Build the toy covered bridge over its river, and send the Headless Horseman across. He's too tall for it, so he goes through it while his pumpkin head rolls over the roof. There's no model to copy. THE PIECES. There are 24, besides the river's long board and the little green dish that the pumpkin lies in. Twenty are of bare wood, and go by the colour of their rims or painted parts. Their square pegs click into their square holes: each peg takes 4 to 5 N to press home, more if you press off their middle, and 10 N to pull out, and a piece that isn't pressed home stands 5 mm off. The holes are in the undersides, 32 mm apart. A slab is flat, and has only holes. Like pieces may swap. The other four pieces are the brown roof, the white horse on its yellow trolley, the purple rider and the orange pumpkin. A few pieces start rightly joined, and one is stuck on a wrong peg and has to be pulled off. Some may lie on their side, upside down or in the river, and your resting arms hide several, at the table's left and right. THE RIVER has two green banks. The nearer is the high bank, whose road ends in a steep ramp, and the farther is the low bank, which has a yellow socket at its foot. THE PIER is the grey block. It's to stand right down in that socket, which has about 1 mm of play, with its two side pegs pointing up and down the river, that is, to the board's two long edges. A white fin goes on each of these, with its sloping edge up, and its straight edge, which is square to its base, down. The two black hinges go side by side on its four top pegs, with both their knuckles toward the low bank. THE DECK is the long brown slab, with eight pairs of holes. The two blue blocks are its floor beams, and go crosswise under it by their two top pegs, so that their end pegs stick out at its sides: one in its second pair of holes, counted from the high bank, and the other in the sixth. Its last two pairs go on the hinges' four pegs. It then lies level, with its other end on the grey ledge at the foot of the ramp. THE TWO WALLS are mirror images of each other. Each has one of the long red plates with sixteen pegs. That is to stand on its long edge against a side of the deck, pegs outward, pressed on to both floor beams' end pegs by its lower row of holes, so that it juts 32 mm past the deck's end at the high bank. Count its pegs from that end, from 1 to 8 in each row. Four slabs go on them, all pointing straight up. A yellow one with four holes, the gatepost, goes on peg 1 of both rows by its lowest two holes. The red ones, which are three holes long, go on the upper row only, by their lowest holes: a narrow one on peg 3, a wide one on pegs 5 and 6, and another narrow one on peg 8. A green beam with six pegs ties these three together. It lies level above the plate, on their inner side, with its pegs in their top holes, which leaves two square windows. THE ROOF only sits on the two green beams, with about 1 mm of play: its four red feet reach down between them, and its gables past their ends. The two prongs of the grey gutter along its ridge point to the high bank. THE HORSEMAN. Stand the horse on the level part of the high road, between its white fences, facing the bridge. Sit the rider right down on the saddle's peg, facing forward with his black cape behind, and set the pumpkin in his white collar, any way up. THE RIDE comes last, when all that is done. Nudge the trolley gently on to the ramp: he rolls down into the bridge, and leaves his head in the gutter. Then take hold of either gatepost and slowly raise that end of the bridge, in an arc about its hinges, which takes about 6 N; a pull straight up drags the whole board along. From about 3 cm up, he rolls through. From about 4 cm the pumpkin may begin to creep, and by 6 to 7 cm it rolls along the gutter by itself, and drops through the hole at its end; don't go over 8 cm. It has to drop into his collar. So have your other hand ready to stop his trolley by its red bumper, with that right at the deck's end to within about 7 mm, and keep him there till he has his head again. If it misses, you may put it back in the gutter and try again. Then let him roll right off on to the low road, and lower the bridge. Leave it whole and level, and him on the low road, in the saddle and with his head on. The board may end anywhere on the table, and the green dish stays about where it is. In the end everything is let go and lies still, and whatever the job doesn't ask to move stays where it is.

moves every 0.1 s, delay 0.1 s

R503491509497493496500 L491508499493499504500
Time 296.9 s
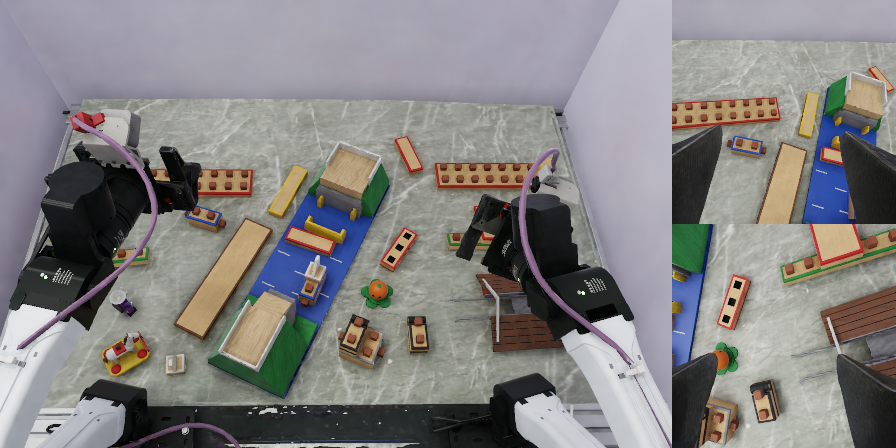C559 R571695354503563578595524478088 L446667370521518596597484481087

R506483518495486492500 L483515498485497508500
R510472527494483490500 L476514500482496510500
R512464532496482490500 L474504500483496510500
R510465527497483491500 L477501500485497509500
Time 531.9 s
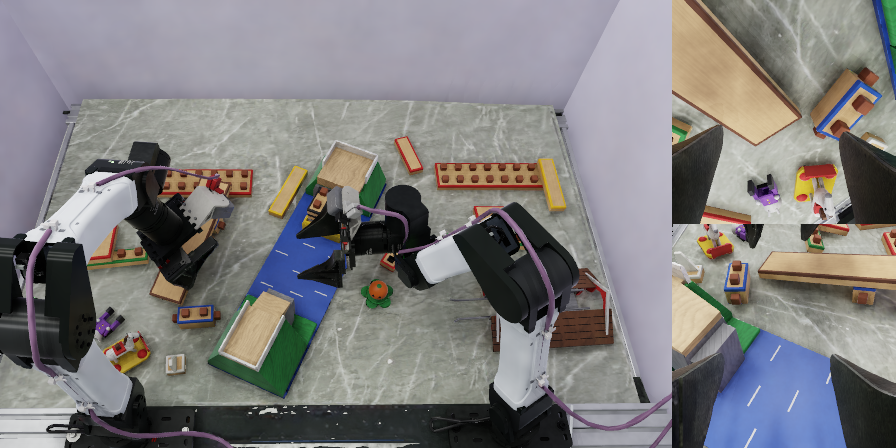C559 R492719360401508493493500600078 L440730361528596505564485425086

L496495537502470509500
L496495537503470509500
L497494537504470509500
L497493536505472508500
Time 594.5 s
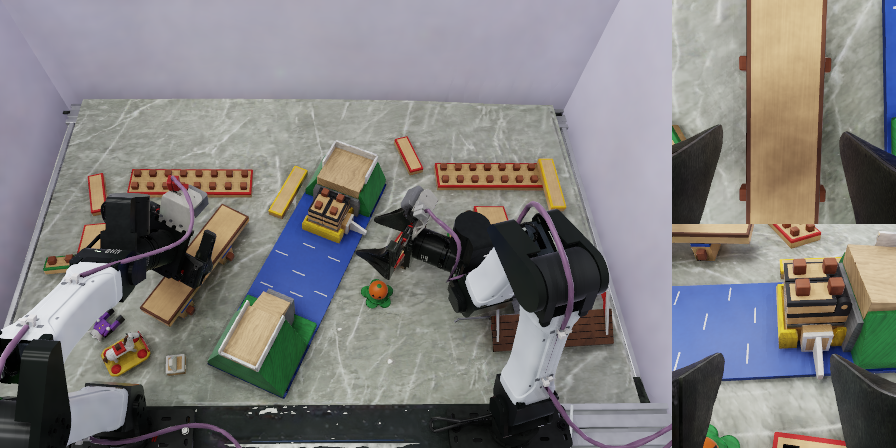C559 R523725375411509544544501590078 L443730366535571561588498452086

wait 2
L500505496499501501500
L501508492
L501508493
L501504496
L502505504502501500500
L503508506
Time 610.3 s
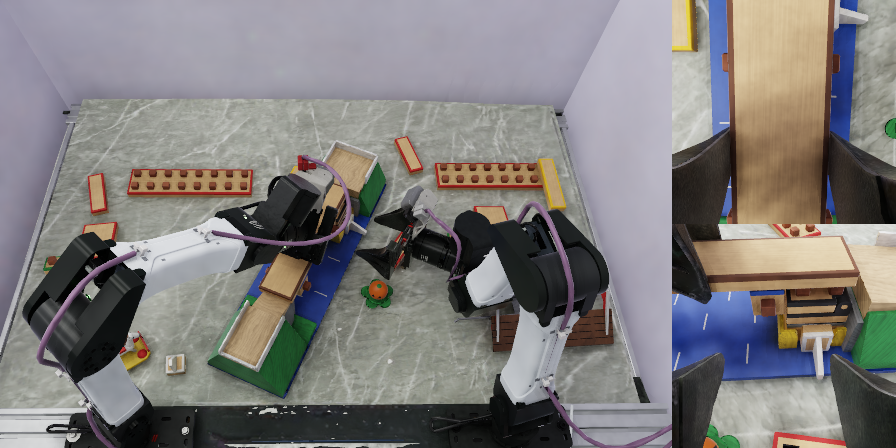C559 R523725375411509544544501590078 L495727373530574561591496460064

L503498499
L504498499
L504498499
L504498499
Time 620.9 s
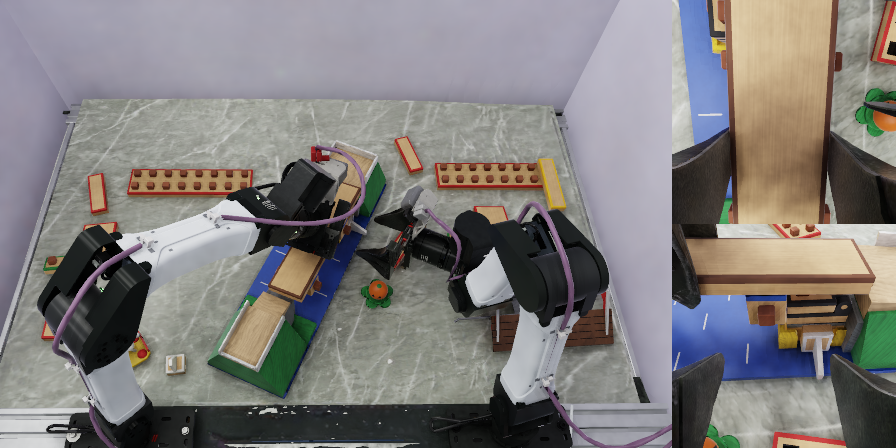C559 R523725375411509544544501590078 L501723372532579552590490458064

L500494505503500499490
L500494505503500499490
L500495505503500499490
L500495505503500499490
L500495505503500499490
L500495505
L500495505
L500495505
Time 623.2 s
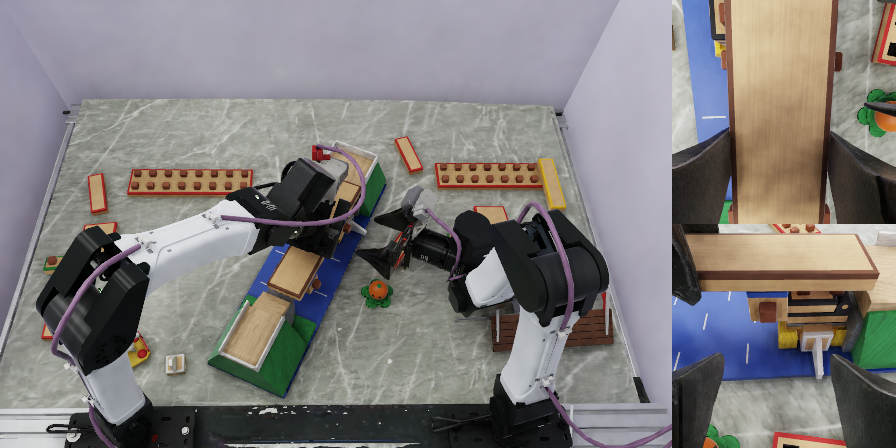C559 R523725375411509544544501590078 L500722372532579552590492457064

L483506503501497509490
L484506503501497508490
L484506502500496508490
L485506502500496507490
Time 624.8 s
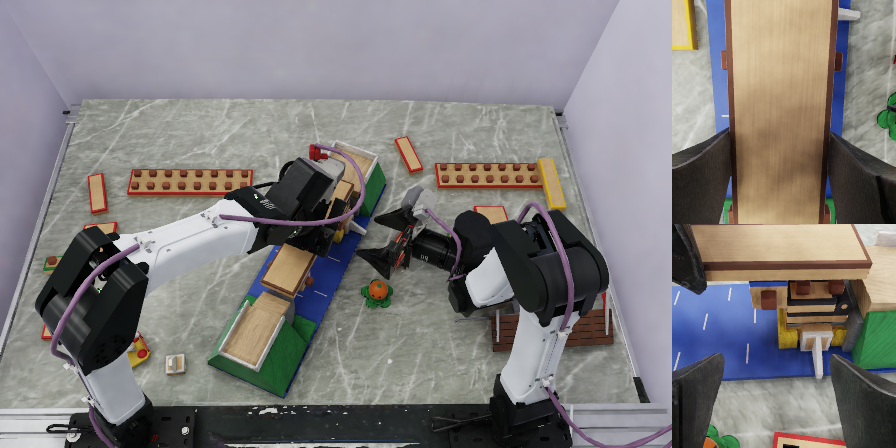C559 R523725375411509544544501590078 L496722374525579555591500459064

L500505495497500501490
L503505494497501500490
L502505494497501500490
L503505491497501500490
L504507489496502500490
L503507487496502501490
L502508485496502501490
L502509486496502501490
L501508487496501500490
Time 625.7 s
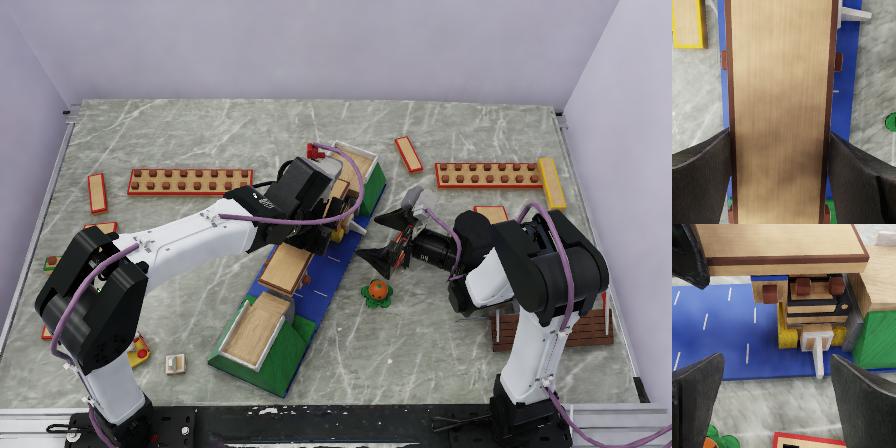C559 R523725375411509544544501590078 L495722374524579556591501460064

L501508487496501500490
L501508487496501500490
L501509487496501500490
L501508487496501500490
L501508487496502500490
L503506487496503500490
L504504489496503499490
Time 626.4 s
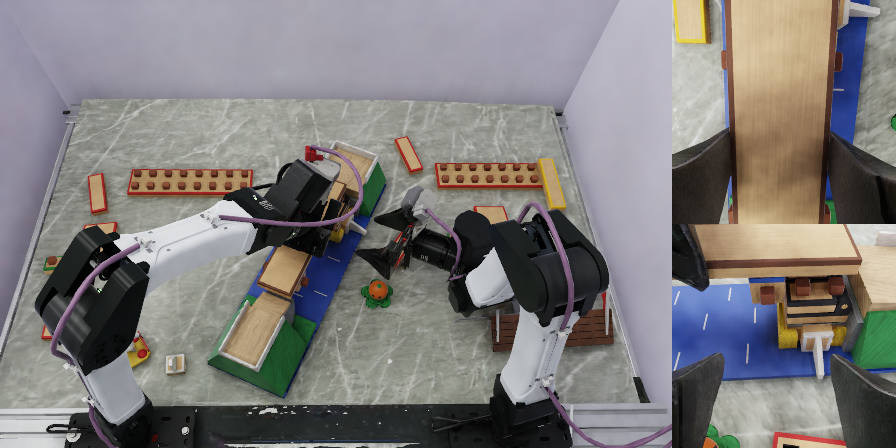C559 R523725375411509544544501590078 L494724373522580556592502461064

L505501491497503499490
L503500493497502499490
L501501495
L500502496
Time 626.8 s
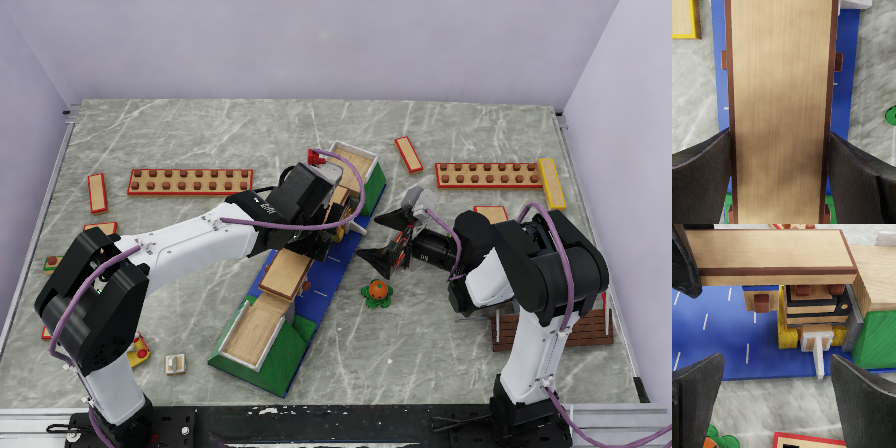C559 R523725375411509544544501590078 L496724372524581554591500459064

L500502498
hold
hold
hold
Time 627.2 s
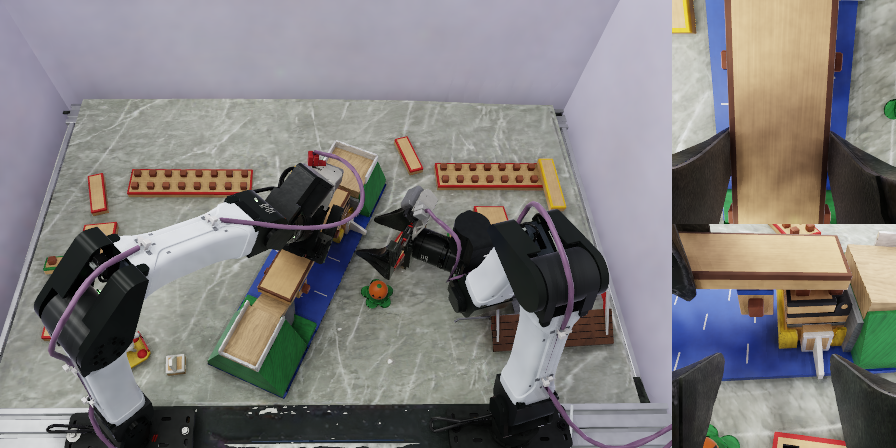C559 R523725375411509544544501590078 L495724371524582553591500459064

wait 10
L501500503
L502500505502500500490
L501501507502499499490
L500503509503498500490
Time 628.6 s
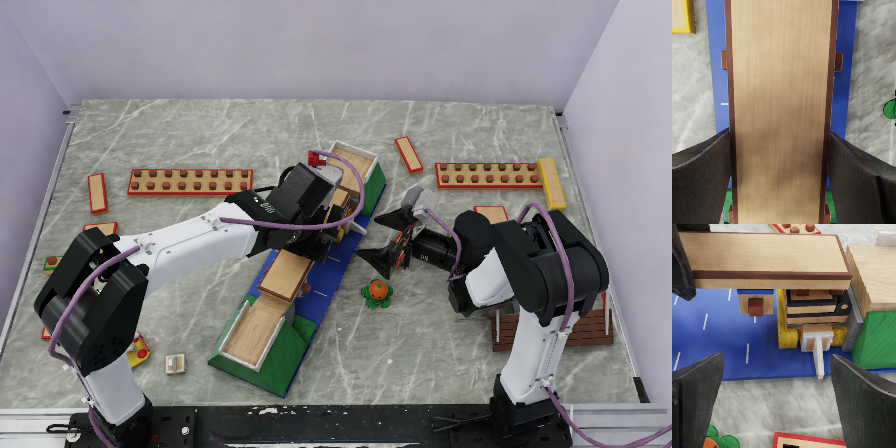C559 R523725375411509544544501590078 L496724371524581553591500459064

L501504510503498500490
L501505511503498500490
L500505509503498500490
L499505508
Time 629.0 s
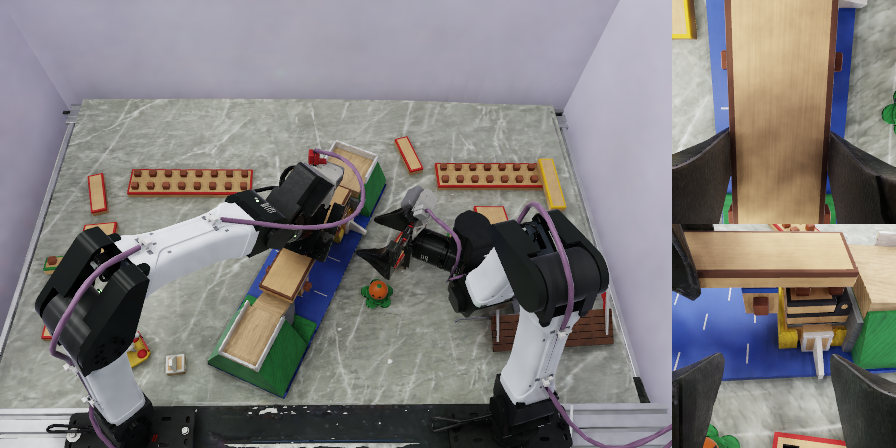C559 R523725375411509544544501590078 L496724372525580554591500459064

L499504507
L498504506
L497505505
L497505504
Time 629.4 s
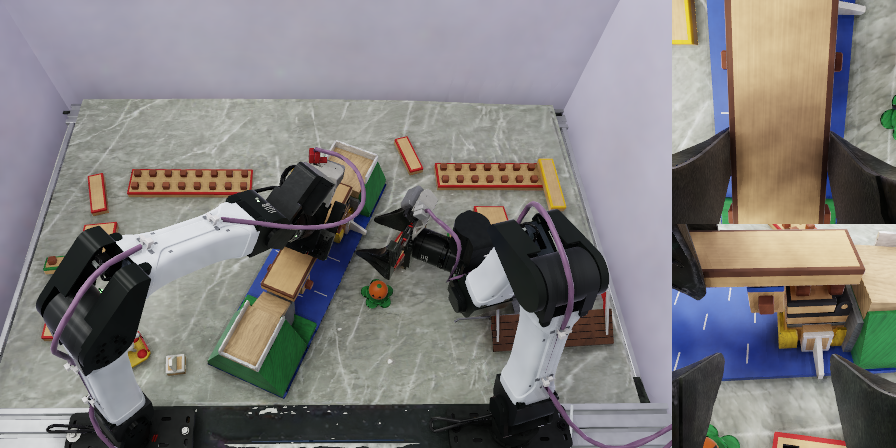C559 R523725375411509544544501590078 L497724373525579556591500459064

L497506503
L497505501
L498505500
L499504500
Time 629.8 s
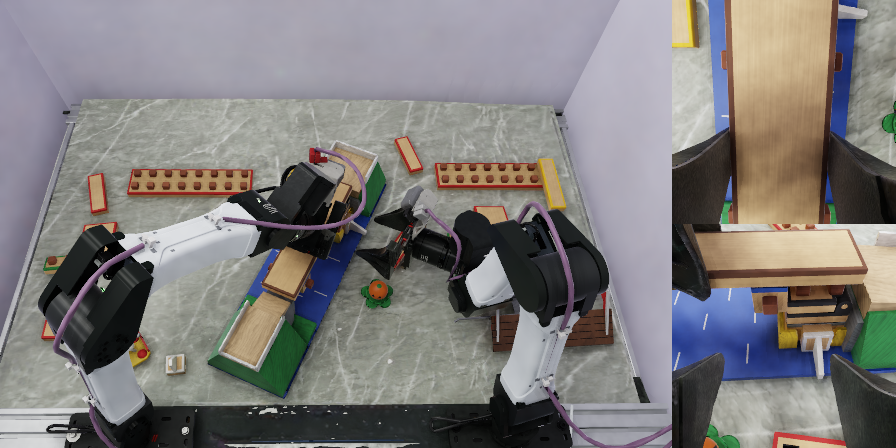C559 R523725375411509544544501590078 L497724373524579556592500460064

L499503500
L499502500
hold
hold
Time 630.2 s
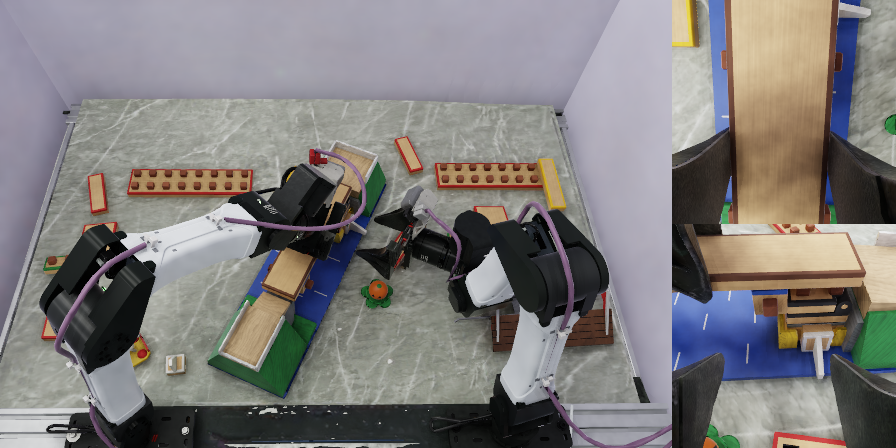C559 R523725375411509544544501590078 L497725374524579556592501460064

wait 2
L500500499
L499501499
L499501499
L499501498499501500490
hold
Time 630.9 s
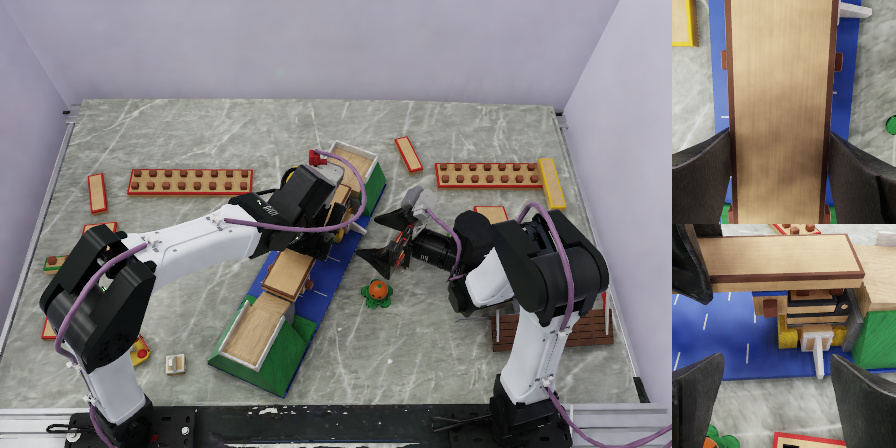C559 R523725375411509544544501590078 L496726374524579556592501460064

hold
hold
hold
hold
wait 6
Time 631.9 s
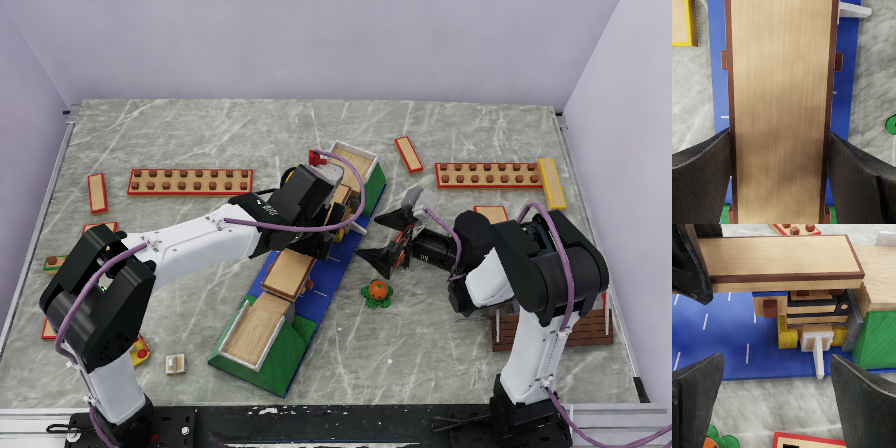C559 R523725375411509544544501590078 L497726373525579556592500460064

hold
hold
hold
hold
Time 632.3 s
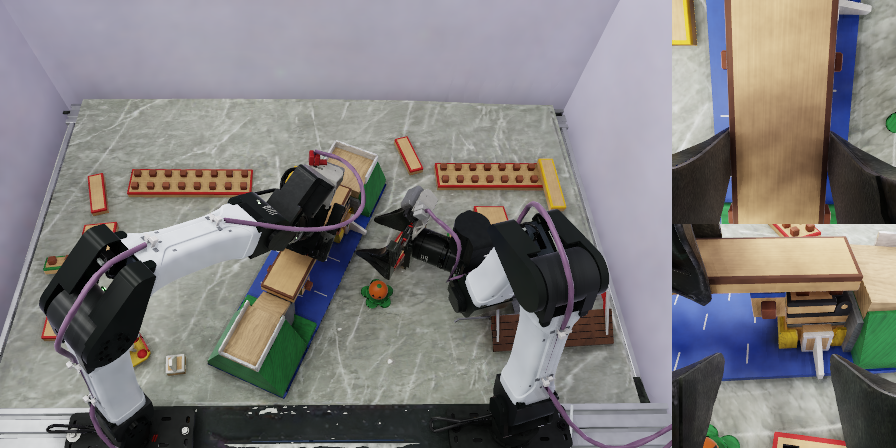C559 R523725375411509544544501590078 L496726373524580555591500459064

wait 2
L501499502
L501499503
L501499503
L501499503
L501499503
L502499503
L502499503
L502499502
L502499502
L502499502
L502499502
L502499502
L502499502
L502498502
L501499501
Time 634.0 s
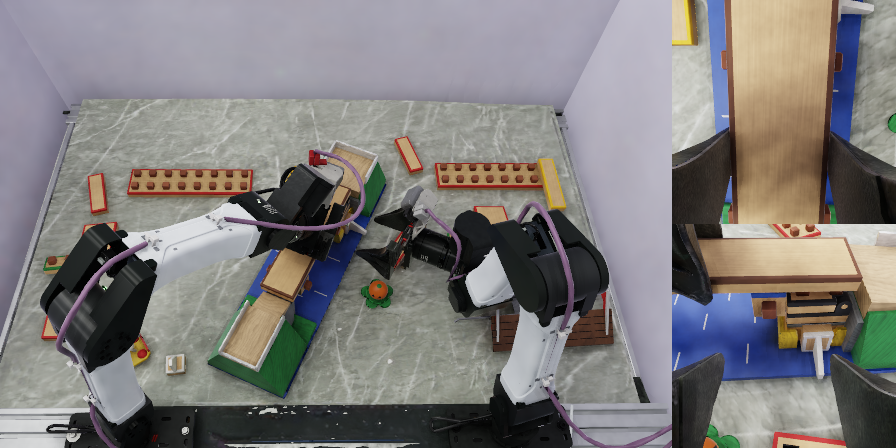C559 R523725375411509544544501590078 L496726374524580555591500459064

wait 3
L500500500
L500502500
L501503500
L502504499
L502505499
L502506499
L501507499
L501507499501500499490
L501507499
L501507499
L501507499
L501506499
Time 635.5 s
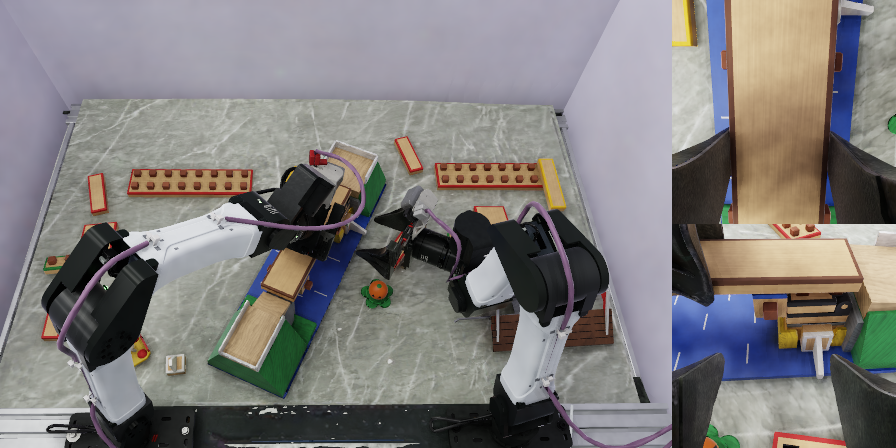C559 R523725375411509544544501590078 L496727374524580555591500459064

L501506500
L501503500
L501502501
hold
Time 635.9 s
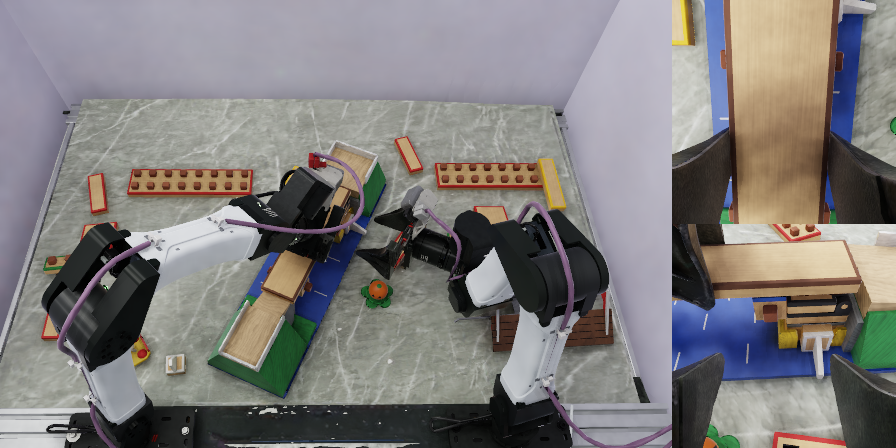C559 R523725375411509544544501590078 L496728374525580555591500459064

hold
hold
hold
hold
R500500499498500497460 L500499501501499500515
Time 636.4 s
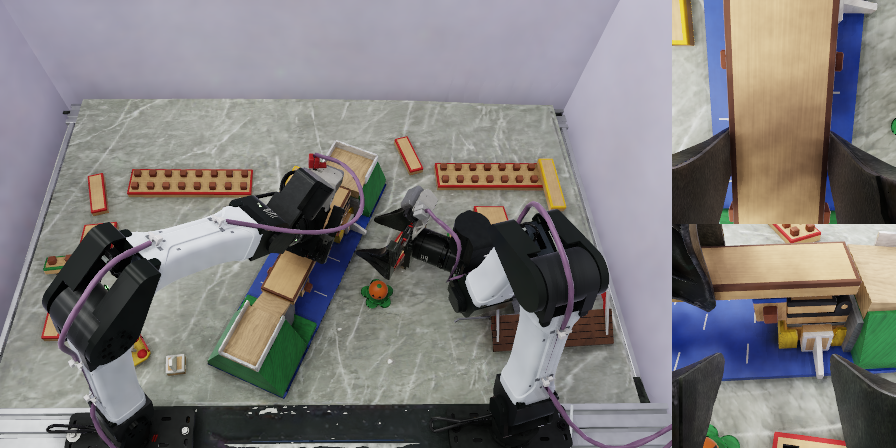C559 R523725375411509544544501590078 L496728374525580555591500459064

R499500499495501494460 L500499500501499500515
R499494499496501492460 L500499501501499500515
R498487502498501490460 L497502496
R496484504499501489465 L494505493497500503500
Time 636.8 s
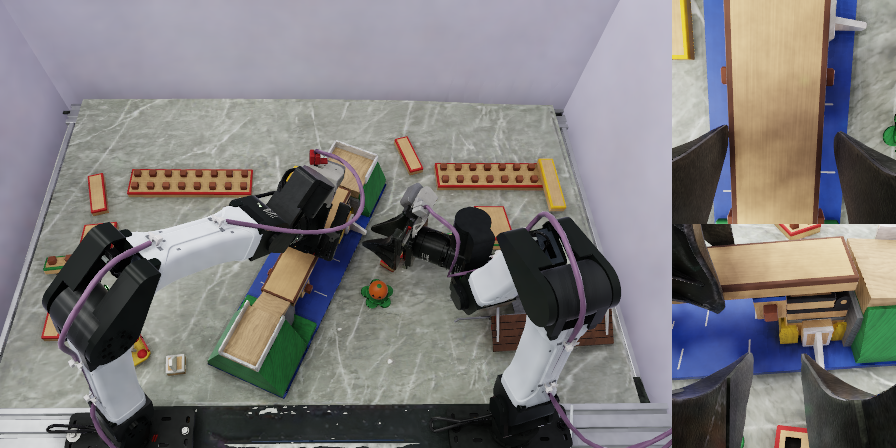C559 R524722375412514545545501589016 L498727376527577558591499460078

R495486503498501487484 L494506492497500504500
R496487502498500485500 L489497486495500505500
R496488502498500484500 L485489480494499506500
R497488503499499482500 L484474477494499505500
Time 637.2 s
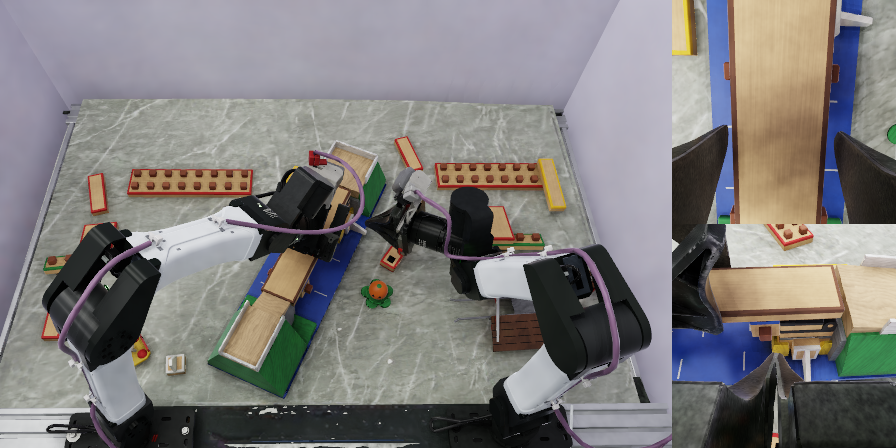C559 R522714377413521545545494589000 L495728374523580556592501460078

R496489502499499480500 L486456479497499502500
R497493502499498479500 L479450485499497499500
R497495501500498479500 L470453488500494499500
R499499499499497481500 L464467490499493500500
